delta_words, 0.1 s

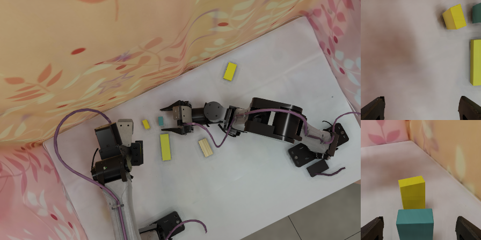R -56 1171 77, -98 16 -8, -8 2 100, 60. L -166 1076 -15, 0 98 20, 100 0 1, 60. Camera 1227, 0 100 6, 100 0 0

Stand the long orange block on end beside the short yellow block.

R right 24 up 40 away 14 tipaway 1 cw 5 tipleft 1 open 1 L right 17 down 7 away 8 tipaway 1 cw 7 open 1
